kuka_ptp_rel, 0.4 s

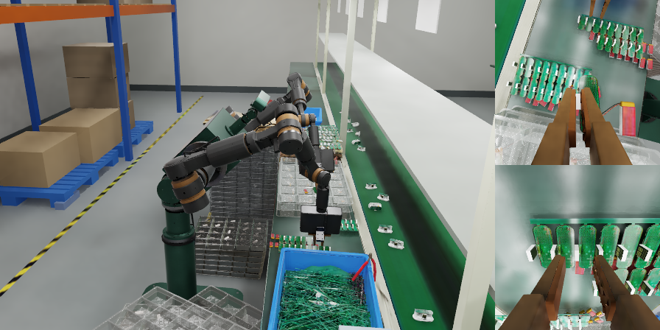R joints 68 87 122 92 138 -29 -43, 579 -171 46, -1 20 -98, -100 -2 1, 20. L joints -82 77 26 -108 -117 36 -9, 575 43 178, 13 -50 -86, -96 -28 2, 3. Base. Camera 512 -1614 865, -13 93 -34, 99 13 0

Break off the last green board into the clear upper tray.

R: PTP_REL {A1 8.56, A2 -2.68, A3 3.48, A4 5.11, A5 2.23, A6 -5.04, A7 0.63}
R: GRIP(40.5)
L: PTP_REL {A1 -13.01, A2 -13.77, A3 15.59, A4 -21.13, A5 14.71, A6 -9.73, A7 -24.51}
L: GRIP(0.0)
